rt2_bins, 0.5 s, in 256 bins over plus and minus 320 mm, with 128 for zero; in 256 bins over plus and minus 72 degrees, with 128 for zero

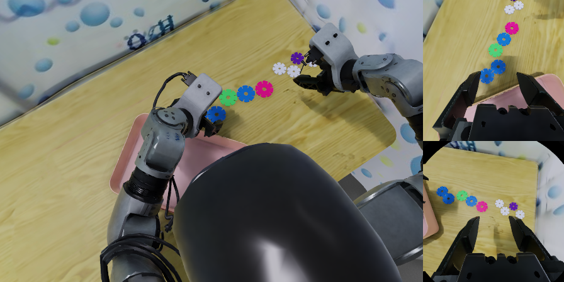R 272 -275 107, 61 19 -77, 28 -96 -1, 52. L 300 -63 63, 21 -59 -78, -94 -34 1, 65. Camera 78 43 703, 25 -13 -96, -46 -89 0

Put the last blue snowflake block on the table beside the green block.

0 128 128 128 128 128 128 93 125 136 141 114 123 132 0
